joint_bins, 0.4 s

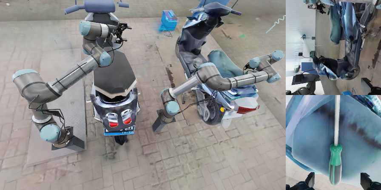R joints -4 -55 42 -95 -77 -34, 138 -1298 911, 20 -33 -92, 85 53 0, 88. L joints 31 -71 61 -150 -105 -84, 463 -169 1150, 24 -91 -34, -9 33 -94, 87. Camera -338 14 1728, 45 -23 -86, -25 -96 13

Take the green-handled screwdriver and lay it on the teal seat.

127 131 110 143 128 127 255 128 128 128 128 128 128 255
